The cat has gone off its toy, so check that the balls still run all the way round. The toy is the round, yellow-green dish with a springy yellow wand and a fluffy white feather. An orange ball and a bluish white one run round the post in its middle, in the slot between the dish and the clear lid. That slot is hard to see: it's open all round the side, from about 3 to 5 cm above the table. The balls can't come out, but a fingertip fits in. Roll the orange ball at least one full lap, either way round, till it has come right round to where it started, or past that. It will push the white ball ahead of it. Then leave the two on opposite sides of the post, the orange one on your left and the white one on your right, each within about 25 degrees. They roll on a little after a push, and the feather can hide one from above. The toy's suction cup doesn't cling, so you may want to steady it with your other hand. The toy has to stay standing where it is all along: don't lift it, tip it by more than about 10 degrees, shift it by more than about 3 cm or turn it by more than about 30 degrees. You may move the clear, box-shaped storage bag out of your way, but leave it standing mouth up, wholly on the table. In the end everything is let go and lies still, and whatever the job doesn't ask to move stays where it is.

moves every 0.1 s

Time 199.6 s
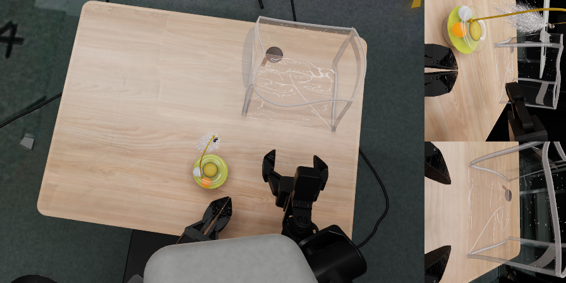C578 R551778307511557581599500486093e579714180 L510786277550534580586492449000e432710179

L449501522503477508500e502499498
L430502525503469511500e504500498
L442499516503475508500
L457497508502482506500
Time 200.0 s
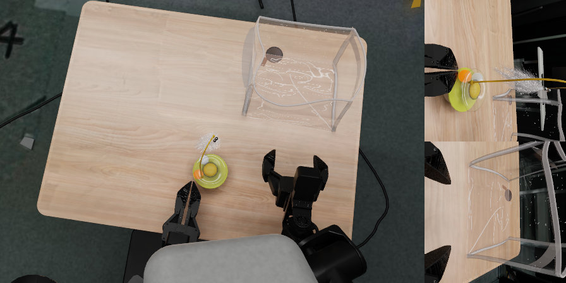C578 R551778307511557581599500486093e579714180 L487786286514534593598505483000e434710178

L477499502501491503500
L494499501e495501502
Le494502503
L502499501
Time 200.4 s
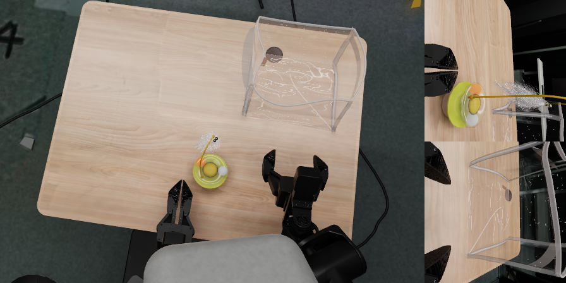C578 R551778307511557581599500486093e579714180 L483786287509533594599507488000e434710178

hold
hold
hold
hold
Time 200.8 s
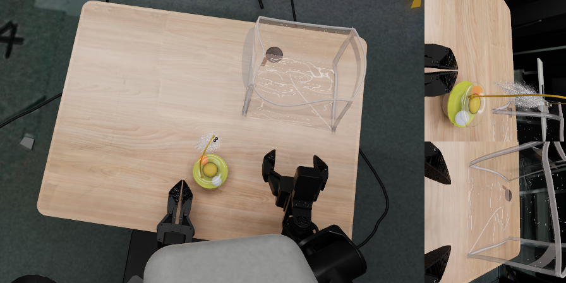C578 R551778307511557581599500486093e579714180 L483786287509533594599507488000e434710178

hold
hold
hold
hold
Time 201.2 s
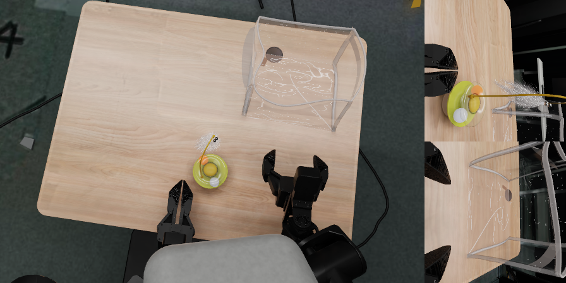C578 R551778307511557581599500486093e579714180 L483786287509533594599507488000e434710178

hold
R487503492503496499460 L496497498498506500500
R474506485506492499460 L492494495497513500500
R454517470507487499460 L483489493497520500500e437484502
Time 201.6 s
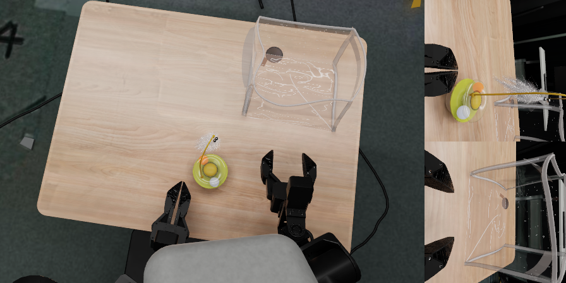C578 R547778306508552585600500491070e579714178 L483785286518536592598506479000e428708177

R444519463509485498460 L479488491497525500500e426478509
R438522458509483497460 L479485490497529501500
R438522460510483497460 L478486490496528501500
R451518469508487498468e482504498 L476485492496528501500
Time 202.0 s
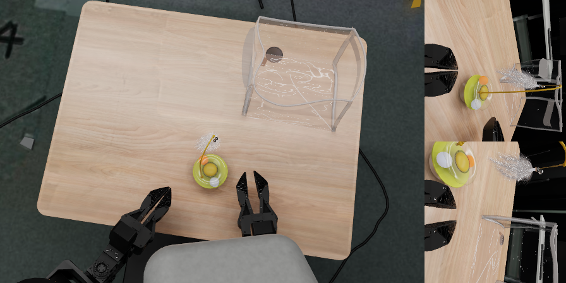C578 R521784292488536592599495515011e575714175 L474780281555541572579501439000e398697185

R465515477505490499482e485504500 L477485492497528501500
R483506490502495500500 L481488494498521501500e467478522
R494505496 L486492497499515501500e480485515
R498499500 L494496498499507501500
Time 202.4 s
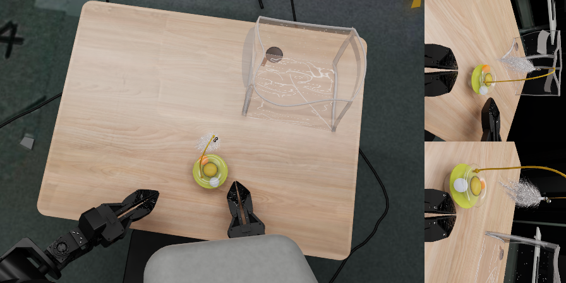C578 R515787288482534592598494521000e572714175 L468776278572544553560499420000e386689194

L495499501
hold
hold
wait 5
R506499503501503499500
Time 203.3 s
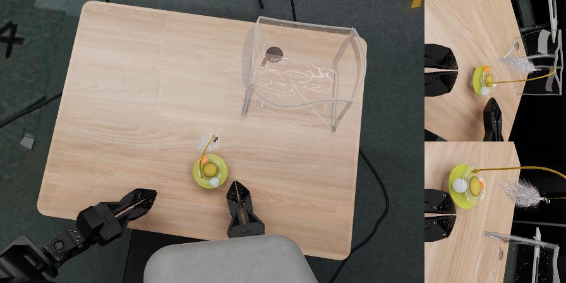C578 R515787288482534592598494521000e572714175 L467776278572544553559500419000e385688194

R513498505501506498500
R517497505501508497500
R518497505501508497500
R510497503501505499500
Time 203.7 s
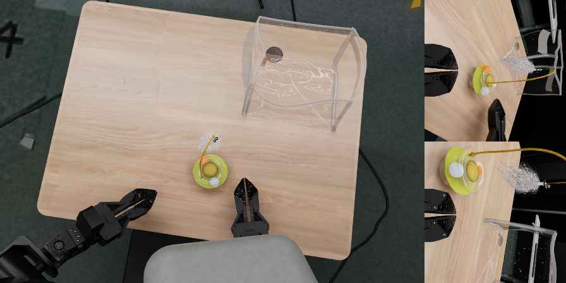C578 R521786289492533594599490512000e570715174 L467776278572544553559500419000e385688194

R504499502
R484501497499493502500
R468502494498486504500
R447502484497477508500
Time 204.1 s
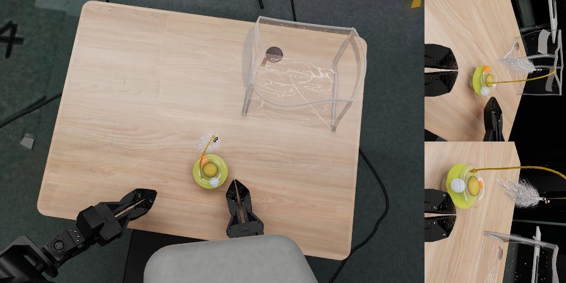C578 R511786288478534591597495525000e571715175 L467776278572544553559500419000e385688194

R433501476496471510500
R445499475497475508500
R462498480498482506500
R482499489499491503500
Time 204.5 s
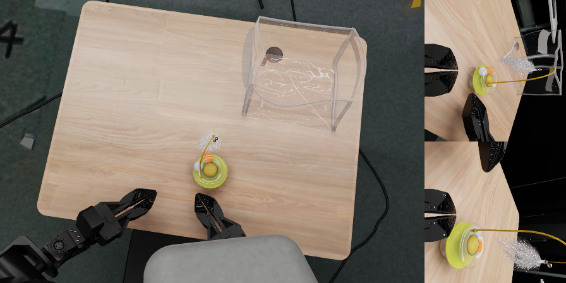C578 R491786279448533578584507553000e575715179 L467776278572544553559500419000e385688194

R496500497
hold
hold
hold
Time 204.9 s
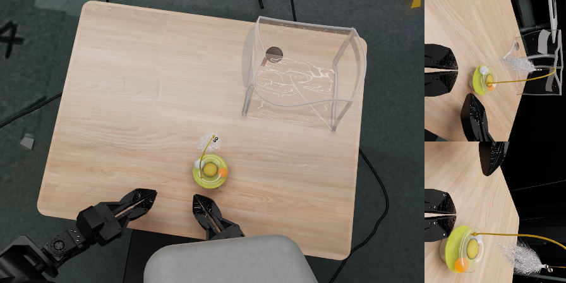C578 R490786279447533578584507554000e575715179 L467776278572544553559500419000e385688194

hold
hold
hold
hold
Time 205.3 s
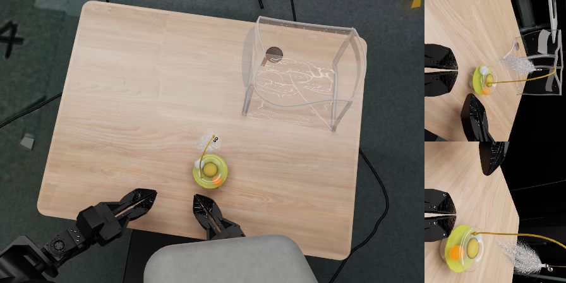C578 R490786279447533578584507554000e575715179 L467776278572544553559500419000e385688194

hold
hold
hold
hold
R513499500500503498500
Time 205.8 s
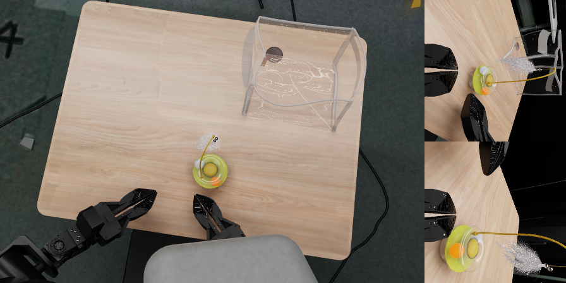C578 R491786279447533578584507554000e576715179 L467776278572544553559500419000e385688194

R525499500501506497500
R541500504502512495500
R550500509503516493500
R549499520503517493500
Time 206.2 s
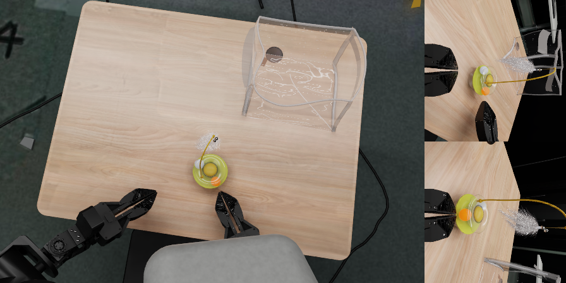C578 R508786282465535587593498538000e578713175 L467776278572544553559500419000e385688194

R545499529503517493500
R531498529503512495500e487504500
R519497524502508497500e488504502
R510500512501504498500
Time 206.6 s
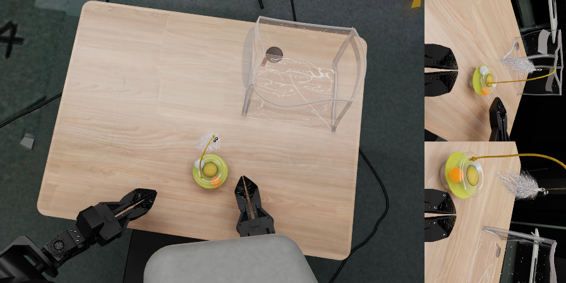C578 R520785291481534592597491523000e575714175 L467776278572544553559500419000e385688194

R503500504
hold
hold
hold
R485500497499495503500
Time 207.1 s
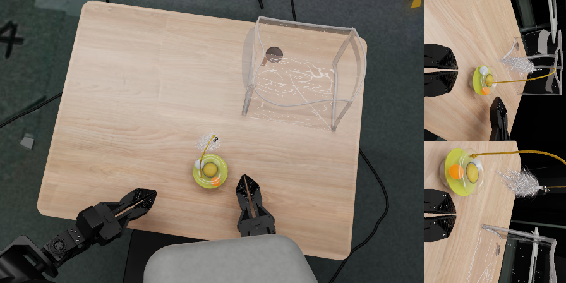C578 R520786291480534592597491524000e575714176 L467776278572544553559500419000e385688194

R471501492498489505500
R453501481496480507500
R443502472495474508500
R453500473496478507500
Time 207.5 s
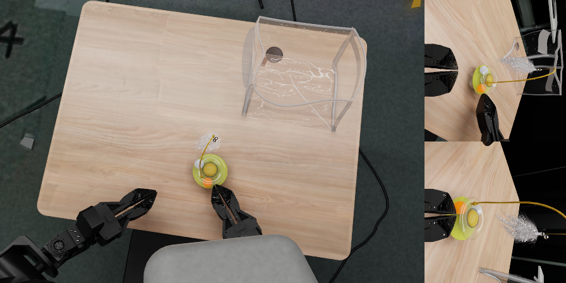C578 R502786285455534582588502547000e577714178 L467776278572544553559500419000e385688194

R467499478497484505500
R484500487499492502500e500500500
R496501496e497500498
hold
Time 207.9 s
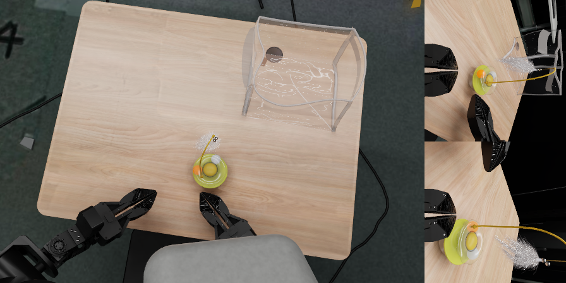C578 R494786280443534575581506559000e578714179 L467776278572544553559500419000e385688194

hold
hold
hold
hold
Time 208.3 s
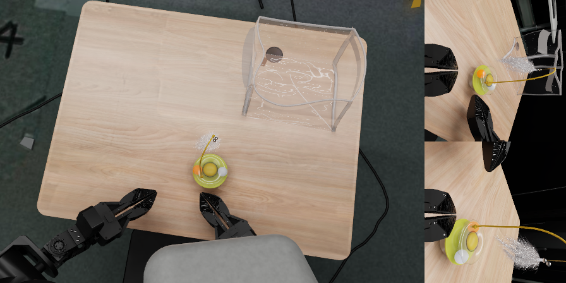C578 R494786280443534575581506559000e578714179 L467776278572544553559500419000e385688194

hold
hold
hold
hold
